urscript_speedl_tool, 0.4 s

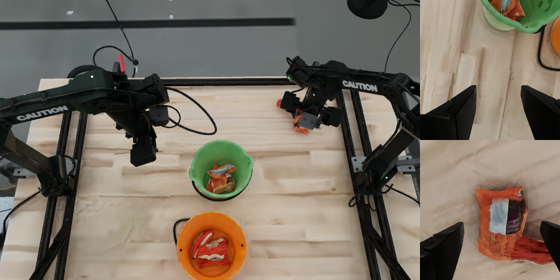R 305 998 495, 2 100 -2, -92 3 39, 65. L -140 808 337, 31 95 -8, 17 -14 -98, 36. Camera 1040, 0 92 39, 100 0 0

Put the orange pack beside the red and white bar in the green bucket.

speedl(in_tool([0.004, 0.000, 0.020, 0.00, 0.00, 0.01]), a=5) # right
rq_move(45) # right
speedl(in_tool([0.000, 0.000, 0.000, 0.00, 0.00, 0.00]), a=5) # left
rq_move(140) # left
